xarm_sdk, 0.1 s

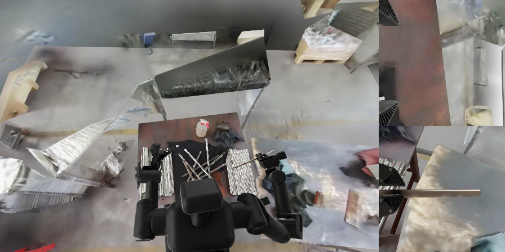R 337 -502 91, 38 -12 -92, -90 -30 -33, 14. L 489 216 116, 82 -14 -56, -15 -99 2, 108. Camera 61 35 1336, 42 -2 -91, -6 -100 0
right.set_servo_cartesian([337.0, -501.7, 91.0, -160.4, -12.7, -76.2])
right.set_gripper_position(110)
left.set_servo_cartesian([488.9, 215.8, 115.9, 177.6, -56.2, -6.7])
left.set_gripper_position(850)

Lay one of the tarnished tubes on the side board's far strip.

right.set_servo_cartesian([344.9, -569.0, 89.1, -160.6, -13.2, -82.1])
right.set_gripper_position(0)
